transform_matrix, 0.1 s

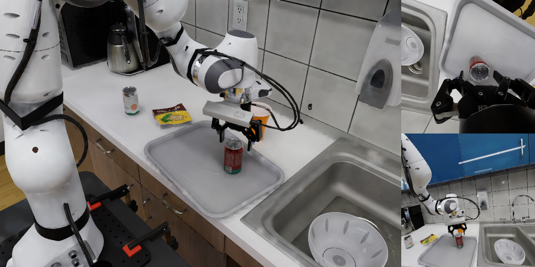R 500 -87 97, 1 -1 -100, -29 96 -2, 88. Camera -140 -603 724, 56 59 -58, 72 -69 0
matrix: -0.956 -0.295 0.009 0.500 -0.295 0.955 -0.014 -0.087 -0.004 -0.016 -1.000 0.097; gripper: 0.088

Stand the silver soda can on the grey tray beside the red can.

matrix: -0.956 -0.295 -0.002 0.496 -0.295 0.956 -0.005 -0.062 0.003 -0.004 -1.000 0.148
